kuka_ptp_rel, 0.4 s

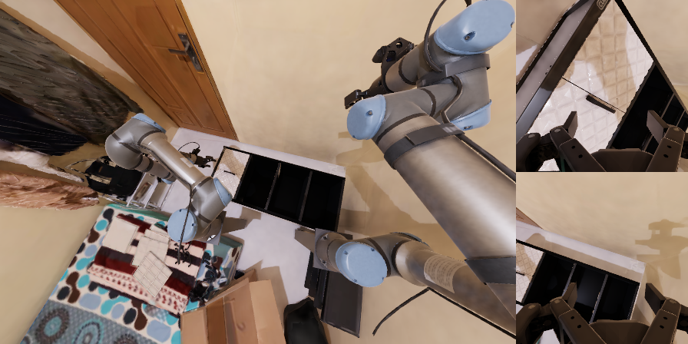R joints -70 -81 -112 -54 86 7, 529 -273 1142, 38 7 -92, 19 -98 1, 88. L joints -31 -166 -97 -29 63 34, 456 559 471, 21 -53 -82, 42 -71 57, 88. Camera 71 -20 1598, 31 15 -94, 18 -98 -10

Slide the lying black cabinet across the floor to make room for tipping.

R: PTP_REL {A1 1.94, A2 -21.73, A3 -0.60, A4 17.79, A5 3.27, A6 -6.48}
L: GRIP(87.5)
